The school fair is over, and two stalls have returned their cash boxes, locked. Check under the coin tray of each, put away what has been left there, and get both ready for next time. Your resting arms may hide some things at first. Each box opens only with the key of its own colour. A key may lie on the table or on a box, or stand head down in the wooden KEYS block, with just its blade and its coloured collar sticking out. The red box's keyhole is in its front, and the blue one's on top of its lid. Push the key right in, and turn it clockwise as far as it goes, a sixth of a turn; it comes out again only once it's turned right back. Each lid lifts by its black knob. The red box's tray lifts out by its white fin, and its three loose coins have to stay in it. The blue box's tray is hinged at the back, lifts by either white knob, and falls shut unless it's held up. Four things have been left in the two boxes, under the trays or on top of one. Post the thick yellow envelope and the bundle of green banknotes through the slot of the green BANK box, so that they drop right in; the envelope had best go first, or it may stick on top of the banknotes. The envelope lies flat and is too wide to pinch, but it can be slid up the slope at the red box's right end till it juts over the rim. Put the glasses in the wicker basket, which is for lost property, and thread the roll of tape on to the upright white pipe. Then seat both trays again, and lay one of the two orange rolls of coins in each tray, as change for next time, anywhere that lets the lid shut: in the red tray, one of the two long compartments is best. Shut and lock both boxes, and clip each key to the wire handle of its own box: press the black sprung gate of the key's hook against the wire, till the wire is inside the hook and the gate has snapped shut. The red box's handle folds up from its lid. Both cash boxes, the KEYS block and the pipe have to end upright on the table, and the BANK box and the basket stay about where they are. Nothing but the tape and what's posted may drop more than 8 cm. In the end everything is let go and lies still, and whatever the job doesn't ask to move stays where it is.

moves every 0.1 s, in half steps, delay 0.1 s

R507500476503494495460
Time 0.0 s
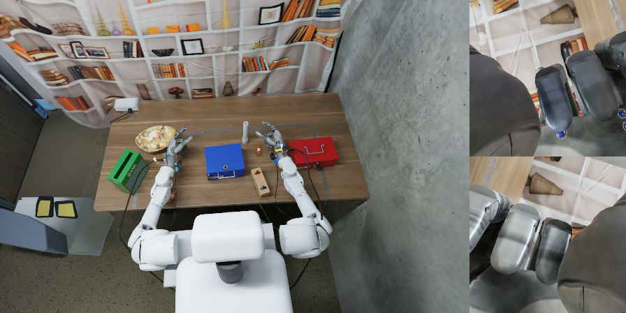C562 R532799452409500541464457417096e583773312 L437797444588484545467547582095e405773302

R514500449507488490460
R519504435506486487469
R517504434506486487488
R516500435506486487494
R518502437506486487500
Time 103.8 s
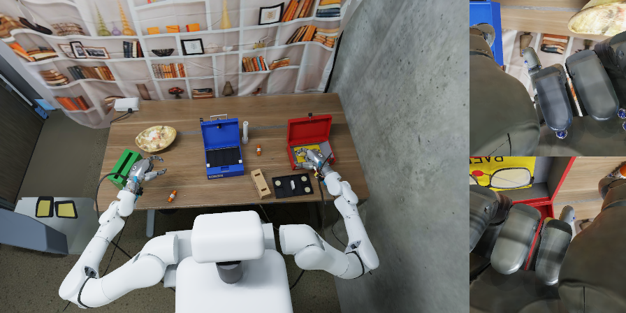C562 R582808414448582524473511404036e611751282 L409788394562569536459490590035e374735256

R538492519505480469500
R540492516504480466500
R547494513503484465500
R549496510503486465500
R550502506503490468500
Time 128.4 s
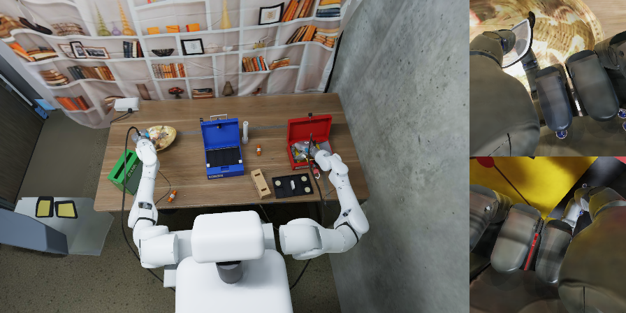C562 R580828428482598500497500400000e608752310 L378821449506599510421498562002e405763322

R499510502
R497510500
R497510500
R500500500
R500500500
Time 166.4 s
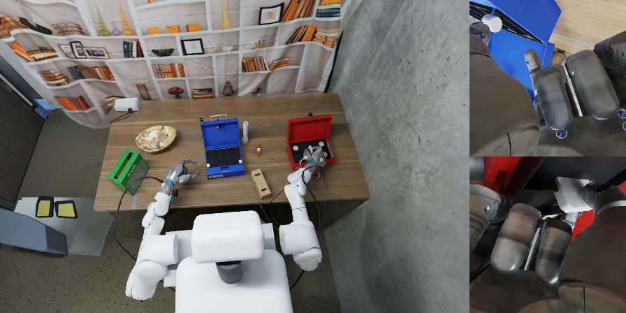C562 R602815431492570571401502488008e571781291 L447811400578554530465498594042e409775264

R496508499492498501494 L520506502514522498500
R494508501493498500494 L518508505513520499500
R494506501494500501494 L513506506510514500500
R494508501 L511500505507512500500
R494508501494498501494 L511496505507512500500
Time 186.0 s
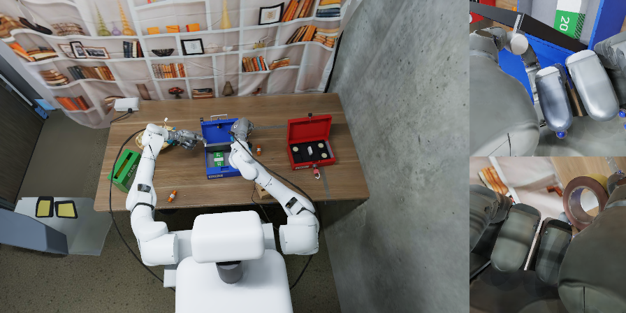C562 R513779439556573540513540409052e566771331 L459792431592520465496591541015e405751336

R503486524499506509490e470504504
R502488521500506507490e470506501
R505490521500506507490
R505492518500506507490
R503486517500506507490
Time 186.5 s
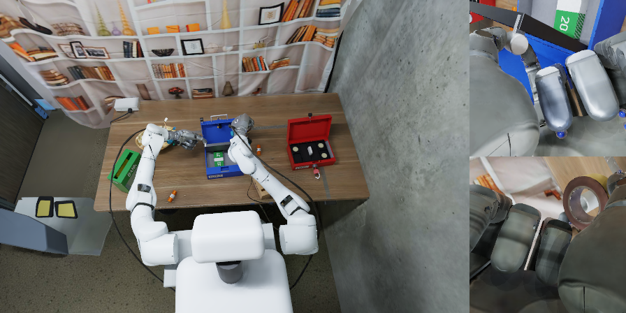C562 R513778443554576536507538408052e561771333 L459792431592520465496591541015e405751336

R502486511e483502500
R503488507e488504496
R502492504
R502492504
R502492504
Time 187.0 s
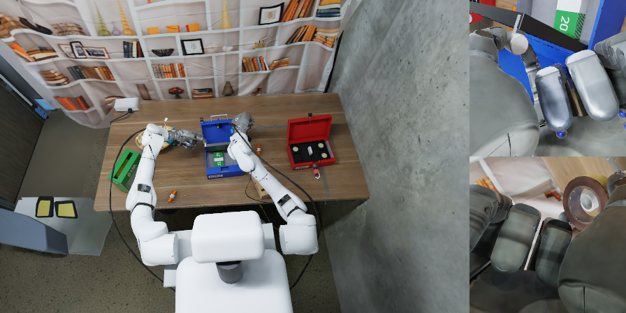C562 R513777444553577535505538408052e559771333 L459792431592520465496591541015e405751336

R502494504
R500494503
R500496500
hold
hold
hold
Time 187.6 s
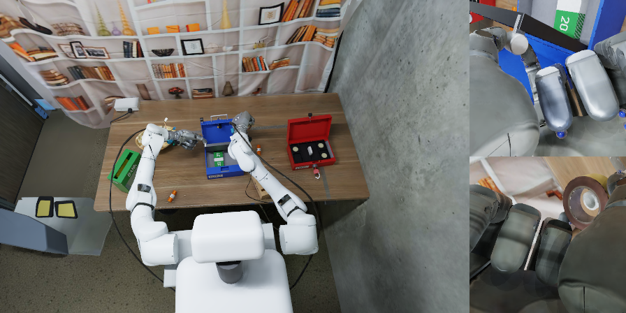C562 R514777445553577535505539408052e559771333 L459792431592520465496591541015e405751336

hold
R502502514
R506504523
R508504527
R506502523
R502502514
R500504510e485506494
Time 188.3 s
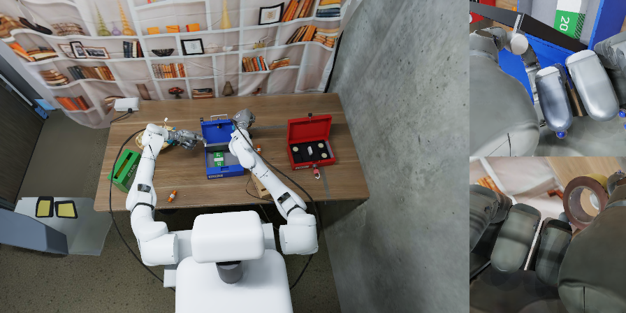C562 R515777450553577535504539408052e558770335 L459792431592520465496591541015e405751336

R498508510e481508492
R500514510497498500490
R502516511
R500510510
R501504506
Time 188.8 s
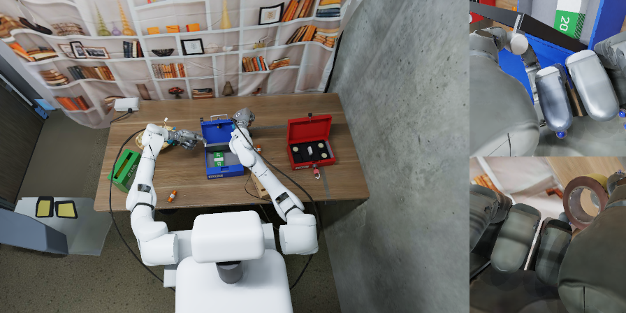C562 R514780452552578535505538408052e556770334 L459792431592520465496591541015e405751336

Re491504496
Re491504496
R498504499
R500504500
hold
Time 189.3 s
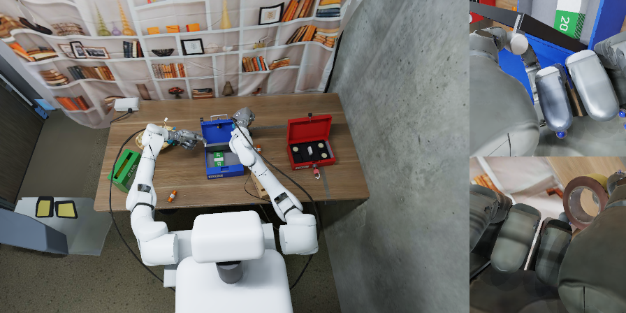C562 R514779452552578535505538408052e555771334 L459792431592520465496591541015e405751336

hold
R499504502
R499510502
R499514502
R499514502
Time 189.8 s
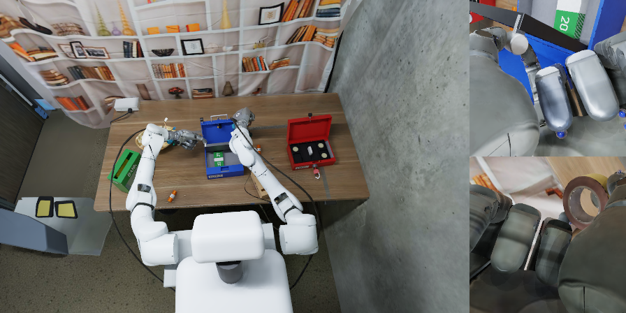C562 R514780453552578535505538408052e554771334 L459792431592520465496591541015e405751336

R498512503
R497510505
R495508507e482504495
R494506508e481502496
R496506509497500500490
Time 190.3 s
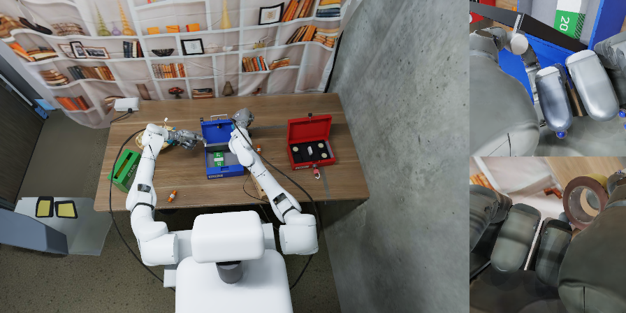C562 R513782454552578536506539408052e552770335 L459792431592520465496591541015e405751336

R500506510494502498490
R498502510480502493490
R498504510469500488490
R500500510476500488490
R504500508486500492490
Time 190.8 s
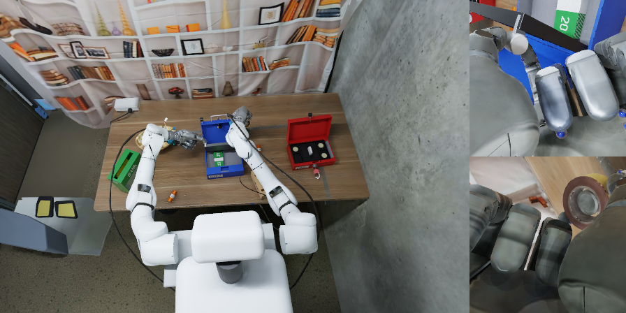C562 R512785456557579522507523403052e548766340 L459792431592520465496591541015e405751336

R502510501491500496490
R503512500492502497490e477498501
R501508498e476502496
R502512497496500499490
R505516496494500498490
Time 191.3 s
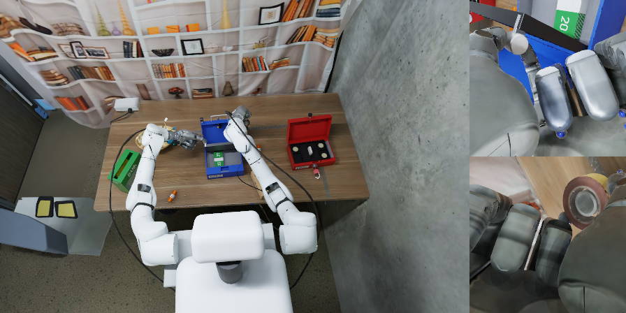C562 R513787456559578518507517402052e544764343 L459792431592520465496591541015e405751336

R501514498
R500506500
Re491502496
Re491502496
hold
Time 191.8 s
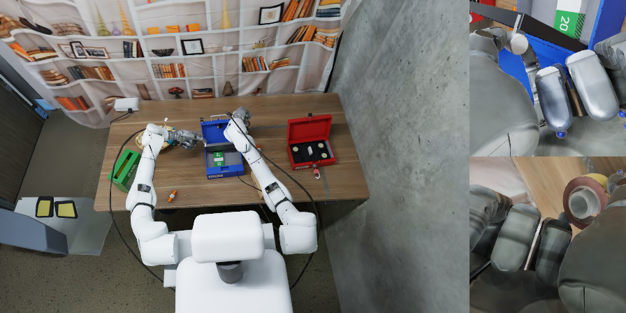C562 R513788456560578516508515401052e544764342 L459792431592520465496591541015e405751336

hold
hold
hold
hold
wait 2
R500500500500500500519
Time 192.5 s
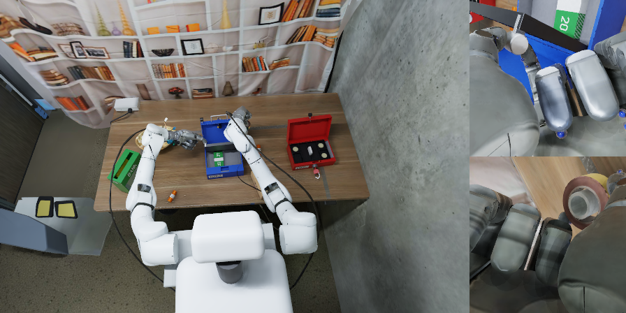C562 R513789456560579516508514401052e543764342 L459792431592520465496591541015e405751336

R500500500500500500519
R500500500500500500517
hold
hold
hold
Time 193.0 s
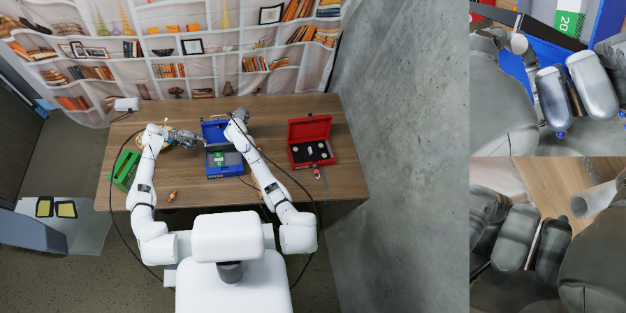C562 R513789456560579516508514401066e543764342 L459792431592520465496591541015e405751336

hold
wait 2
R500462500
R501424498
R493410500510492497500
R488424496517486493500
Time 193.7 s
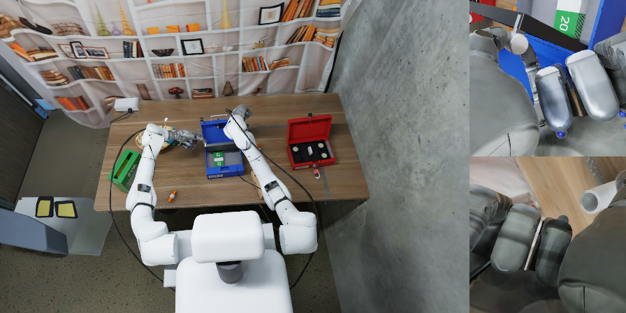C562 R513778455560578518509516402066e544764343 L459792431592520465496591541015e405751336

R483462483521480488500e515528469
R479484478523474484500e522540455
R479506471520472485500
R485510472520472485500
R485512470520470485500
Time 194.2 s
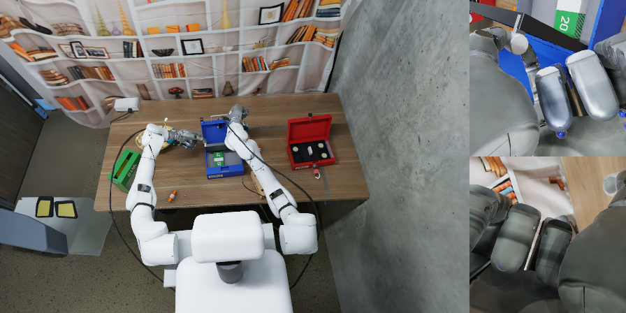C562 R509773451562564545532532411066e552769335 L459792431592520465496591541015e405751336

R486514468519470484500
R488516465515470482500
R488514465514468480500
R491512464513468482500
R494512464510468482500
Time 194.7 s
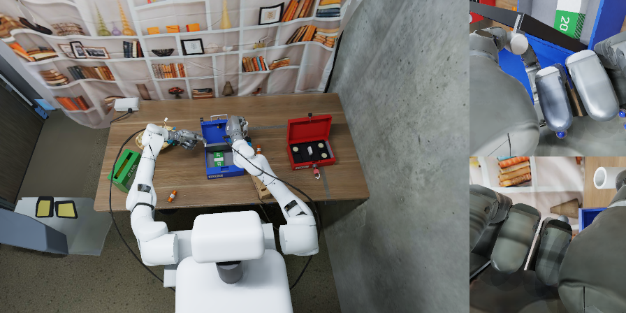C562 R507775444556548567557536426066e567773327 L459792431592520465496591541015e405751336

R495512462507466483500
R495510462504466483500
R496508463503466482500
R494508464500466483500
R494510464495466482500
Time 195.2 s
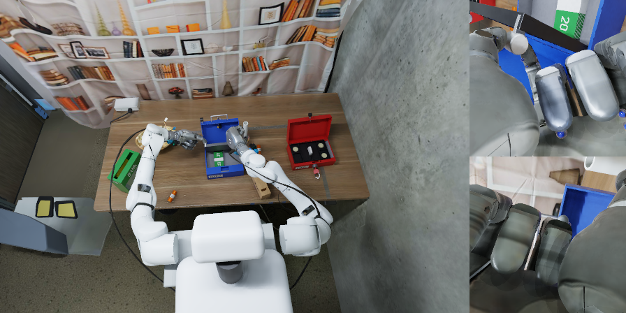C562 R504779434537537585583527452066e585768322 L459792431592520465496591541015e405751336

R493510465494468484500
R490508469492468484500
R486510468489468485500
R484512471488468486500
R481516472485470487500
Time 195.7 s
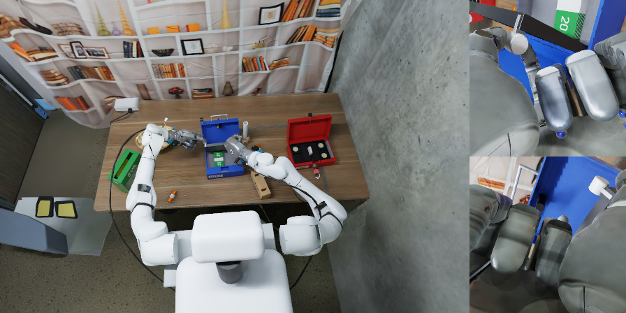C562 R500784424516543589597512477066e594760325 L459792431592520465496591541015e405751336

R478526475481472489500
R473530476478472489500
R471538479477476491500
R465540483477478491500
R470546486480482493500
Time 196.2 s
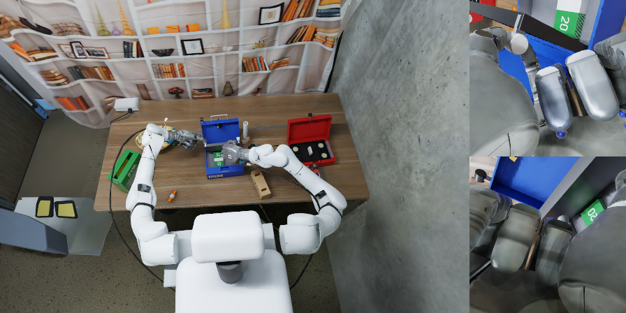C562 R493792417499559581600502499066e593754334 L459792431592520465496591541015e405751336

R479542492485488497500
R485538494490492498500
R491522496494494498500
R492516497494496498500
R494516498494496498500
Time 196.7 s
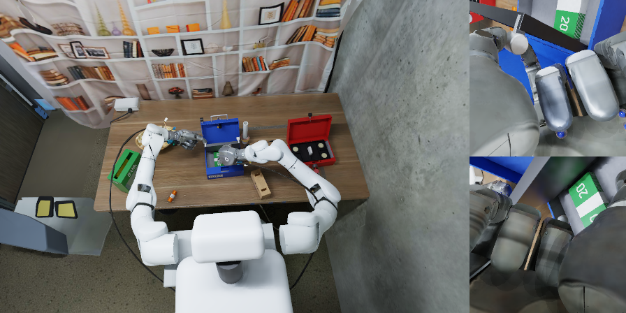C562 R489799415495566575600500507066e589753340 L459792431592520465496591541015e405751336

R492518497e498490510
R496516499496498499500
R496516499
R496514499496498499500
R492514497496496499500
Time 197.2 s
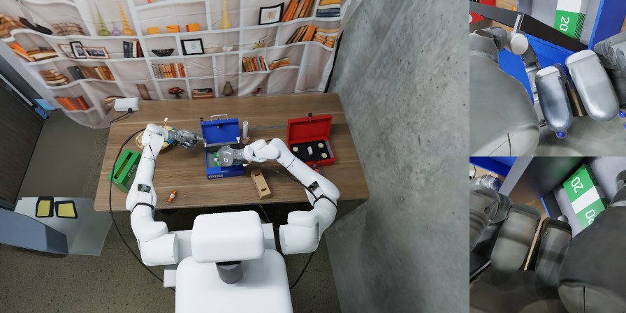C562 R487803415493568573600500509066e588752341 L459792431592520465496591541015e405751336

R496510499
R500506500
hold
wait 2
R483518503
R468534504
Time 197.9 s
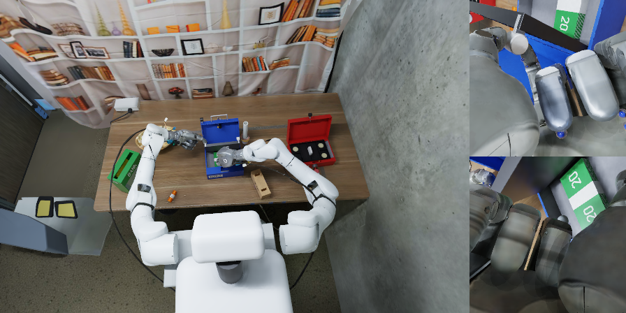C562 R486805415493569572599500510066e586753342 L459792431592520465496591541015e405751336

R457542499
R460542501498498499500
R477526501
R485524504
R484528508
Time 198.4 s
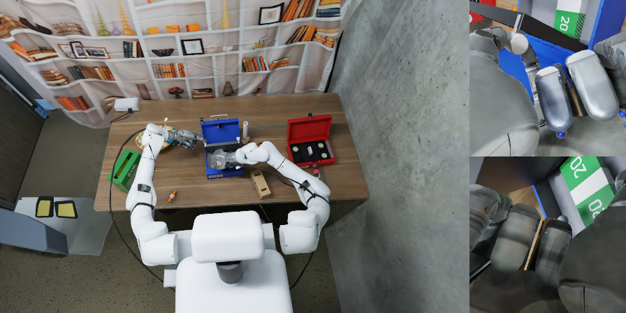C562 R478814416492569572599500511066e580756344 L459792431592520465496591541015e405751336

R486522502
R495520504
R499520509
R497522508
R498512503
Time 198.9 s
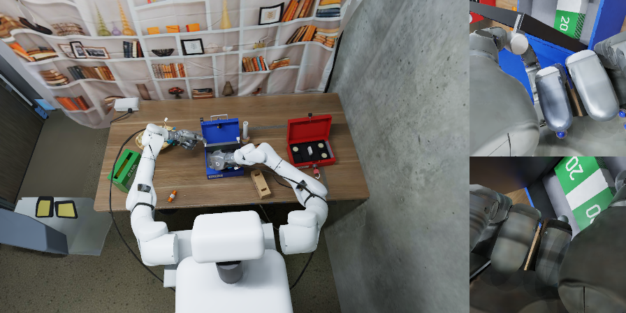C562 R476819417492569572599500511066e577757344 L459792431592520465496591541015e405751336

R498508503
R498510506
R498514506
R499516504
R502516501
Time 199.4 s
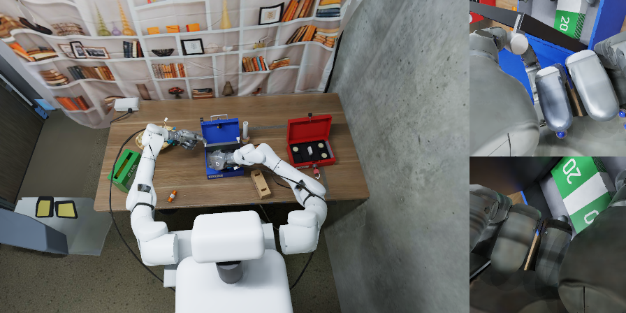C562 R475821419492569572599500511066e576757345 L459792431592520465496591541015e405751336

R503512500
R502510497
R503510495
R503510495
R503510495
R503510495
R503510495
R503510495
R503510495498498499460
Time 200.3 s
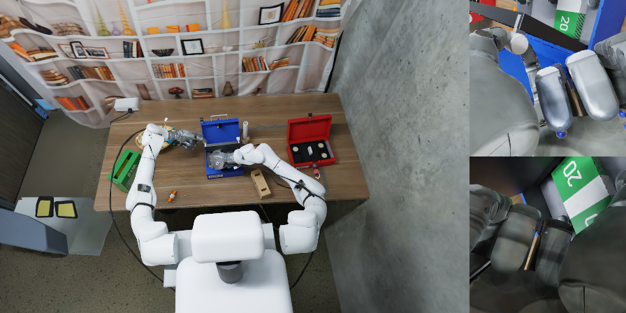C562 R475821419492569572599501511066e576757345 L459792431592520465496591541015e405751336

R503510495498498499460
R505510496500500497460
R505510496500500497460
R505510496500500497460
R505510496
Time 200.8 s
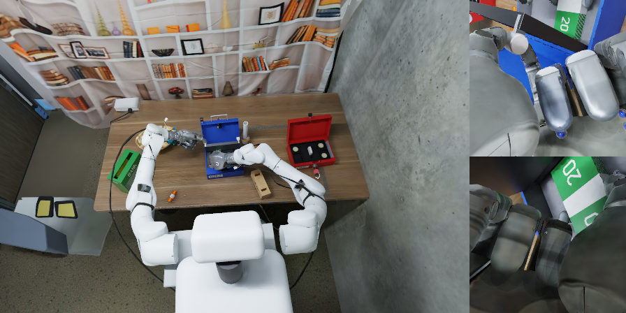C562 R475821419491569572599501512047e575756346 L459792431592520465496591541015e405751336

R505510496
R505510496
R505510496
R505510496
R505510496
R505510496
R505510496
R506496495488500496490
R506484492476498496490
R508474496476498496490
R502468497480498498490
R500468486488500499490
R500470476
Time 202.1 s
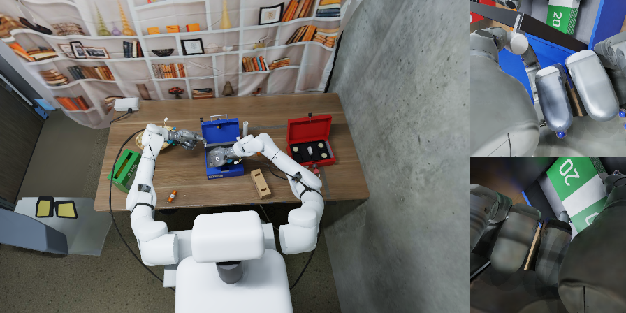C562 R476816418493580560599500512047e573752350 L459792431592520466496591541015e405751336

R502472455504498501490
R504474439506496502490e547508472
R509476428503496502490e552504471
R515482427503494500490
R517486427501494498490
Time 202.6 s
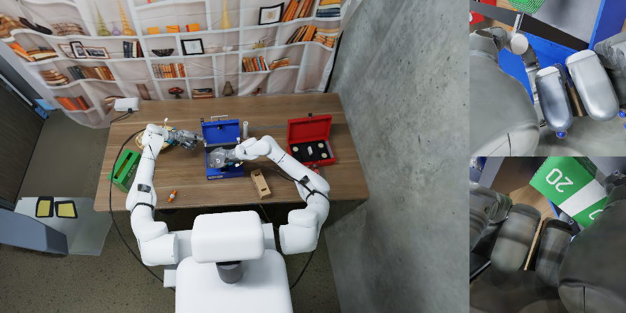C562 R478806410492575566599501511047e581752346 L460792431592519465496591541015e405751336

R524486431501496498490
R524474446506500499490
R521464453509500501490
R518462454508498503490e546486473
R519462455506500502490e544482475
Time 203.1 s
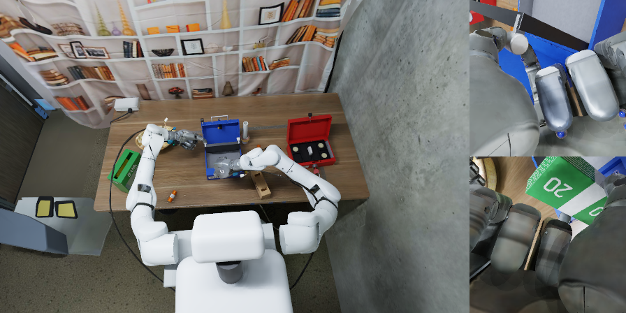C562 R484801395491573567599500513047e590753338 L460792431592519465496591541015e405751336

R511476474
R502490490
R502498501
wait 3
L502504484515498503490
L501506467531498505490
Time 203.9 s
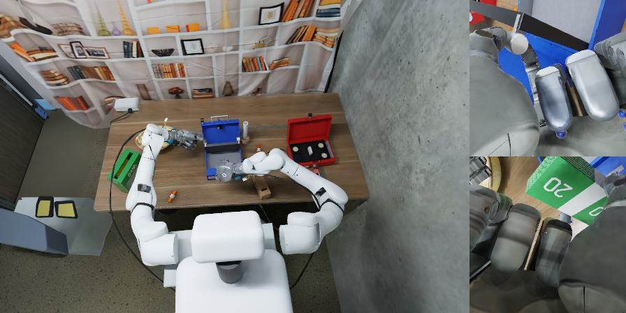C562 R485798391491572569599500513047e595751336 L460792430592522467495589545015e404754332

L503510453537500504490
L505512452535502505490
L504514456535500505490
L503516461537500504490
L505518462537500504490
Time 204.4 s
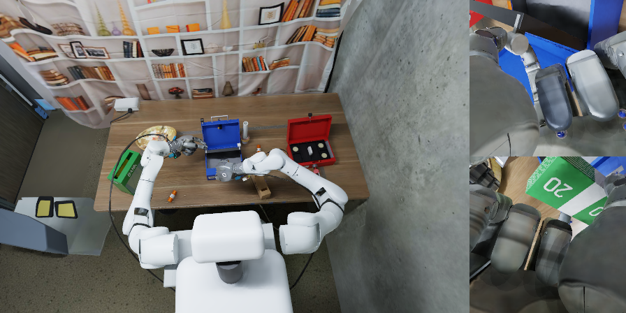C562 R486798391491572569599500513047e595751336 L461794421590536476491570571015e400766311

L505520462534500504490
L505522465534500504490
L504524466537500504490
L505526469537500504490
L505530469534500504490
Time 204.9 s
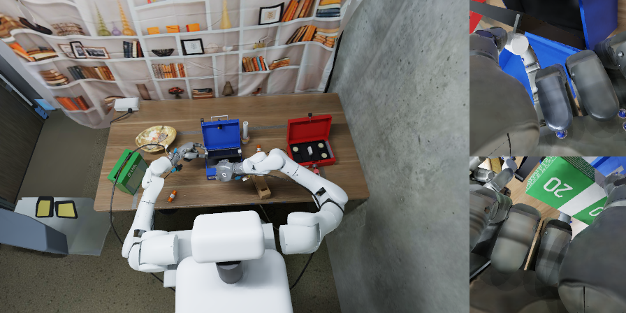C562 R486798391491572569599500513047e595751336 L461799414588546490489542590015e401772292

L505530472532500503490
L504532473533502501490
L504532476535502503490
L505532479535500503490
L502520487519500501490
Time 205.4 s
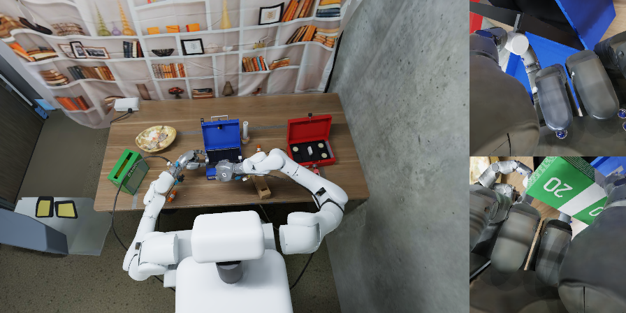C562 R486798391491572569599500513047e595751336 L462806408586551505488511599015e404775282

L502518490516500499490
L503510495522500501490
L503516492522500501490
L502506497513502499490
L503502500511502498490
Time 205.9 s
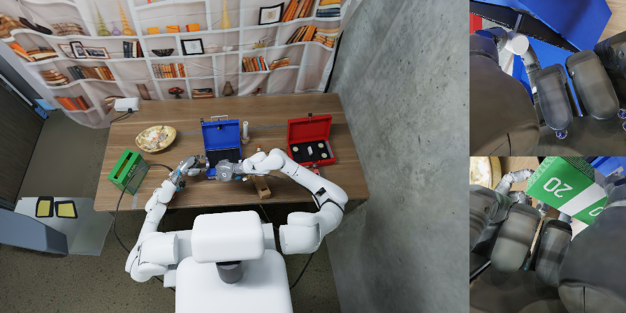C562 R486798391491572569599500513047e595751336 L462812406585551512488497599015e406776282

L503502500516502502490
L504508498519500501490
L504506498517500500490
L504504498511500498490
hold
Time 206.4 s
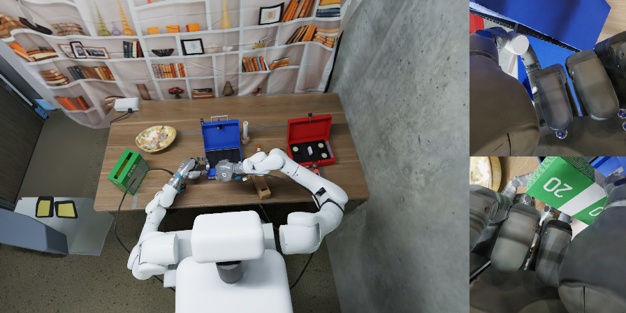C562 R486798391491572569599500513047e595751336 L462814405584550519488484598015e407776284

L503498500
L503498500
L504498501
L503498500
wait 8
R500494500487502505490 L503498500500502500533
R500486497472506512490 L502498501500502500533
R503480507468510514490 L491492499500500500525
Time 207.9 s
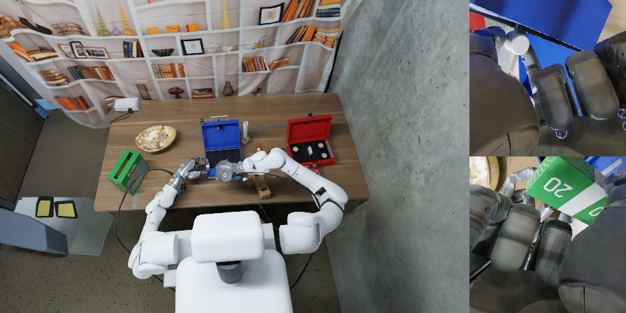C562 R485798390490577563599504512047e595751336 L463813405585549518488483598029e407776285

R505480511469510513490 L473488500500498500505
R506482509468510511490 L466484496
R506482509466510513490 L466482496
R504484508466510513490 L473476493500502500500
R503484507466510513490 L476470493500504500500
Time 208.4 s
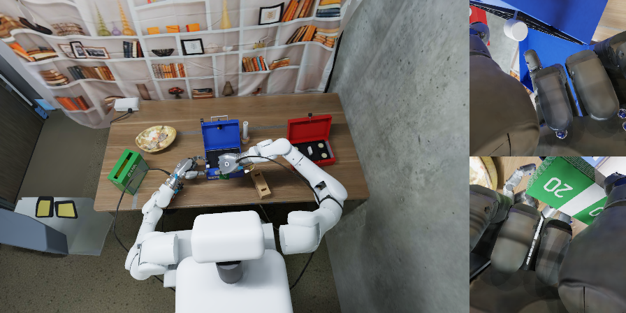C562 R486792390482591536598520499047e594748340 L458810403586549517489484598044e404775284

R504486505466508513490 L482460490500510500500
R505486503466508513490 L489452488501516498500
R503486502466510513490e501482516 L492448490503518500500
R503486502466510513490e500482514 L493448493503516500500
R505490503465508512490 L494450491502518501500
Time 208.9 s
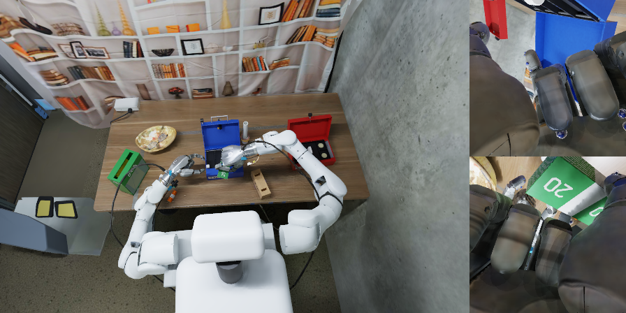C562 R486787390473595512595529486047e593746343 L456800400588547508500484599044e399772285

R503490502465508512490 L497450490502518501500
R503490502466510513490 L496450492503518502500
R504490501466508513490 L494452491503518502500
R504490498466508513490 L493454493503518502500
R503488500466508510490 L492456494503518502500
